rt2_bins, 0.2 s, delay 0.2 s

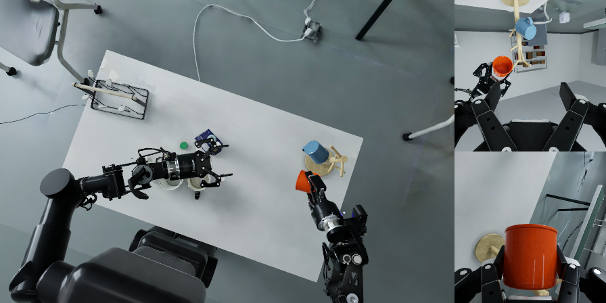R 447 -358 270, 59 37 -72, 63 36 69, 64. L 432 -107 275, 45 -87 -21, 89 44 6, 86. Camera 397 -110 1208, 6 2 -100, 32 -95 0

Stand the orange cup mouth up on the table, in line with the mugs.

0 133 169 127 116 115 155 113 128 128 128 128 128 128 3
